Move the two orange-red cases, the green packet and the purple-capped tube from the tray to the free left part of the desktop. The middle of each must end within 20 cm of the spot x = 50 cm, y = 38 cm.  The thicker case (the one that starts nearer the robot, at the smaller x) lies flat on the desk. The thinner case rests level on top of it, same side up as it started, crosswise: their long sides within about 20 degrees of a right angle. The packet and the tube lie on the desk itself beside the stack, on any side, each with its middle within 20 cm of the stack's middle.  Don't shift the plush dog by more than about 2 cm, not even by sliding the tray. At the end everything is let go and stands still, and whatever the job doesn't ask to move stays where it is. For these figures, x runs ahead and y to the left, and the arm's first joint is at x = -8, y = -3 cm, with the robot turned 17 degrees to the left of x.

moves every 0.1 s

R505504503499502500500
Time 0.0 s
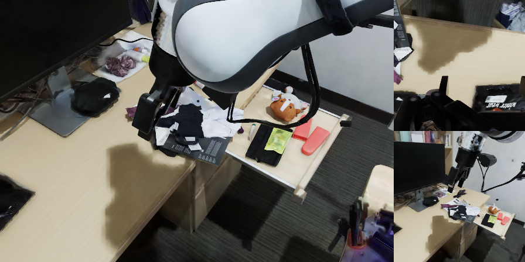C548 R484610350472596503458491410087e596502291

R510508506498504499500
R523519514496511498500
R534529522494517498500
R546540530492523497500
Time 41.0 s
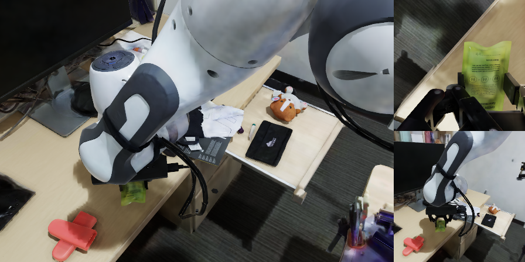C548 R465673359496600497401496488051e539529310

R464534498503497496490
R475542504502498496490
R486542509502500497490
R491539511502501497490
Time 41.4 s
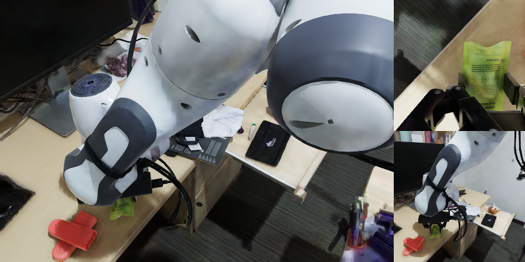C548 R458682355499600498401499484051e532537309

R491531511
R490524510
R490516509
R490511509
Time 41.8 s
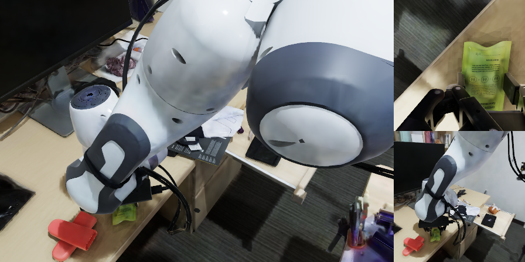C548 R458688356501600499401501484051e529542310

R491508508
R492506508
R492506508
R493506507
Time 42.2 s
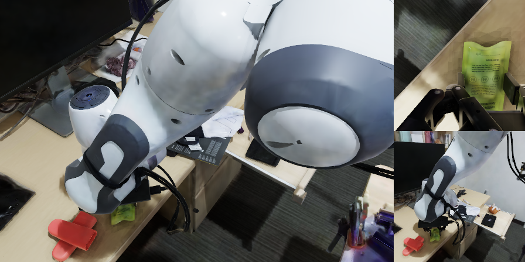C548 R457688356500600499401500485051e529543310

R494506507
R496506505
R498504503
R499502501
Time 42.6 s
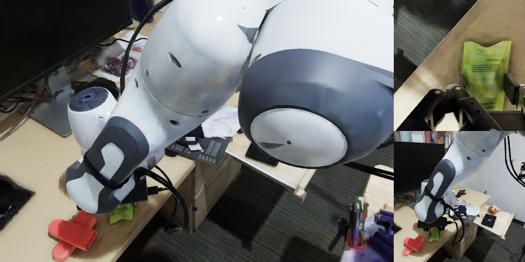C548 R456690358500600500401500486051e528544312

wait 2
R501499499
R501499499
R501499499
R501499499
R501499499
R501499499
R501499499
R501499499
R501499499
R501499499
R501499499
R501499499
R501499499
R501499499500499500522
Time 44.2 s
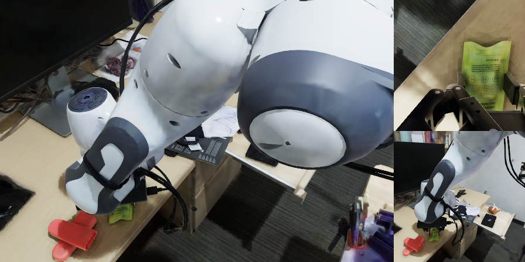C548 R455690358500600500401500486051e528545312

R501498499500499500522
R501490499500499500522
R502483500500500500515
R505469502500499501505
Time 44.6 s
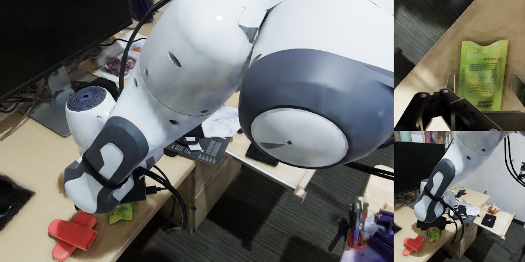C548 R455688358499600501401499485073e529543312

R510458503501498501500
R526459511503493503500
R541465518505489504500
R561476529509484506500
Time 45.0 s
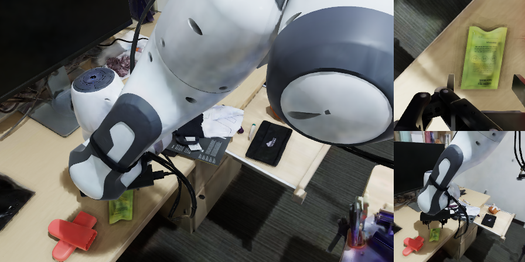C548 R458678362495600504402496479073e534536312

R575486538512481507500
R585493544514480506500
R588496544515479505500
R587496543514480504500
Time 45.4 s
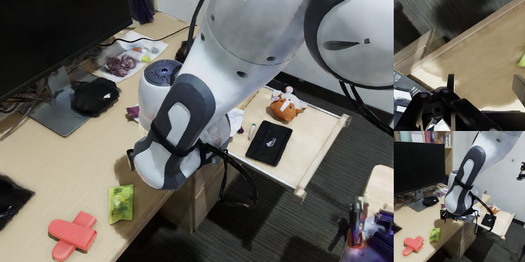C548 R478678376488598515407494463073e541529316

R584495542513480504500
R583494543512481503500
R583493545511482503500
R583493546511483504500
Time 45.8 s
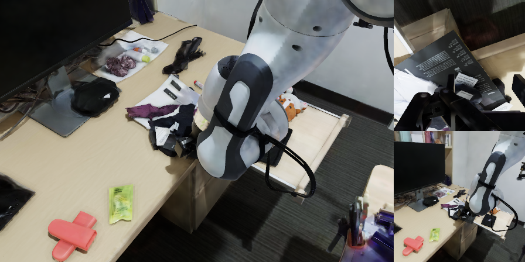C548 R505678392480595525417497444073e556527331

R583494546510484504500
R582498547510485505500
R580504548510486506500
R575515550509487507500
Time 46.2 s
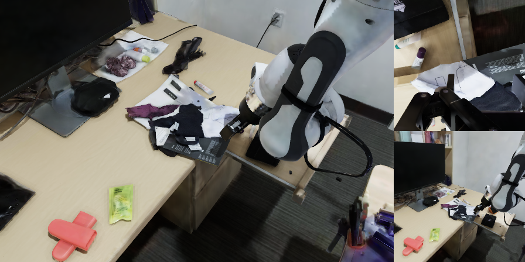C548 R530677407471591530427500432073e577529345

R570527551508488508500
R554540551507489511500
R541549553507491513500
R521552547509493515500
